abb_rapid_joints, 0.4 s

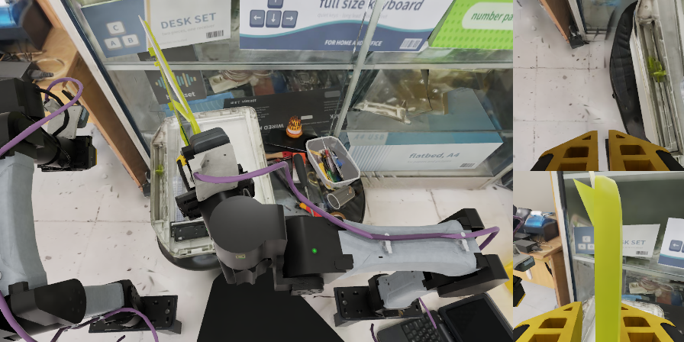R joints 91 89 98 -8 69 -1, 149 72 490, 93 37 1, 37 -93 -1, 15. L joints 13 77 97 -83 6 12, 275 352 309, 47 -1 -88, -2 -100 0, 3. Camera -113 -7 852, 53 -1 -85, -4 -100 -1
T_ROB_R: MoveAbsJ [91.0,88.9,98.0,-7.8,69.2,-0.8], vmax, fine, tool0;
T_ROB_R: g_MoveTo 14.5;
T_ROB_L: MoveAbsJ [12.9,77.1,96.9,-82.9,6.5,11.9], vmax, fine, tool0;
T_ROB_L: g_MoveTo 2.8;

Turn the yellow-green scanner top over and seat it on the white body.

T_ROB_R: MoveAbsJ [91.2,94.5,106.3,-6.0,71.7,-25.6], vmax, fine, tool0;
T_ROB_R: g_MoveTo 0.0;
T_ROB_L: g_MoveTo 1.9;
